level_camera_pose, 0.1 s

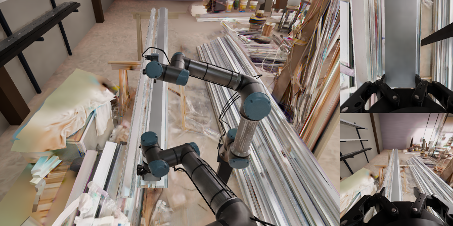R -68 585 1020, -1 53 85, 100 -1 2, 87. L -81 957 561, 0 100 -3, 100 0 1, 86. Camera 1912, 1 66 75, 100 -1 0
R483646505499553585600499502087 L480739390500600497600500501086

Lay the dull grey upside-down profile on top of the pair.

L479740390500600497600500501070
